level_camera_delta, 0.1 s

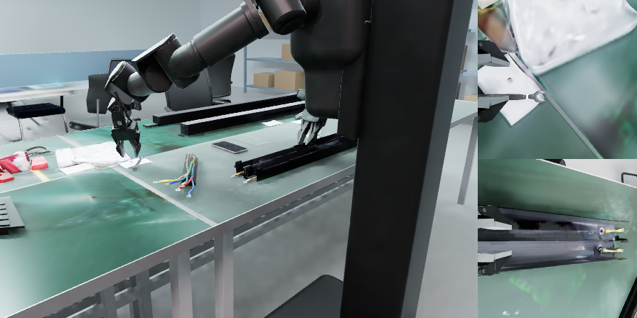R 249 390 1376, -37 87 -34, -68 0 73, 30. L -393 412 1306, -2 94 34, 100 0 5, 40. Camera 457, 0 32 95, 100 0 0

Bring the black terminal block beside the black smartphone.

R500499501500500500501 L499494500500500500501
